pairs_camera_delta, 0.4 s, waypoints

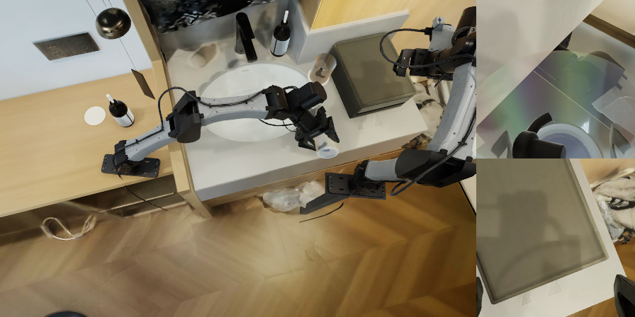R 491 -252 776, 3 -19 98, 100 9 -1, 98. L 276 -47 875, 71 60 38, 66 -36 -66, 68. Camera 980, 2 -30 -95

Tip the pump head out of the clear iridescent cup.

R: position x=+0 y=+0 z=+0 | L: position x=-3 y=-6 z=+1 rotation rx=-14.2 ry=-0.3 rz=+2.7 grip=-41
